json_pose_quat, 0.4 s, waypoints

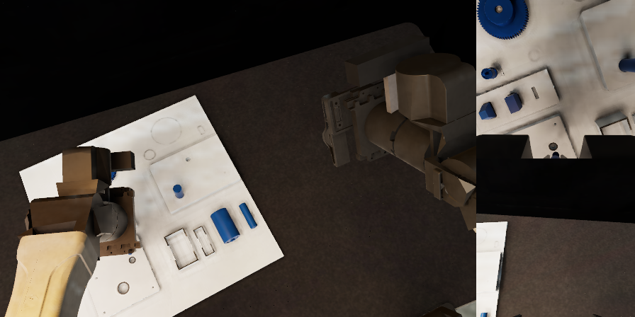R 333 -248 220, 74 0 -67, 0 -100 1, 73. L 339 137 71, 21 -8 -97, -31 -95 1, 10. Camera 162 16 756, 34 -16 -93, -40 -92 1
{"right": {"position": [0.333, -0.248, 0.220], "rotation": [0.003, 0.913, 0.004, 0.408], "gripper": 0.073}, "left": {"position": [0.339, 0.137, 0.071], "rotation": [0.023, 0.981, -0.155, 0.112], "gripper": 0.010}}

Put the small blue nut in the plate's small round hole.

{"right": {"rotation": [0.004, 0.913, 0.004, 0.407]}, "left": {"position": [0.329, 0.141, 0.053], "rotation": [0.014, 0.984, -0.159, 0.074], "gripper": 0.000}}
